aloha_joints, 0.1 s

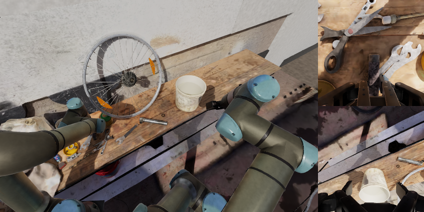R joints 46 -128 110 -95 -71 -40, 370 -357 420, 48 -1 -88, -1 100 -2, 87. L joints 82 -76 122 -136 -91 -36, 488 371 26, -1 0 -100, -48 88 0, 23. Camera -71 -55 980, 63 -3 -77, -4 -100 1
[1.434, -1.325, 2.124, -2.379, -1.583, -0.625, 0.26, 0.801, -2.232, 1.924, -1.659, -1.245, -0.706, 1.00]

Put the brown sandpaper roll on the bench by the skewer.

[1.433, -1.359, 2.108, -2.328, -1.578, -0.626, 0.00, 0.801, -2.232, 1.924, -1.659, -1.245, -0.706, 1.00]
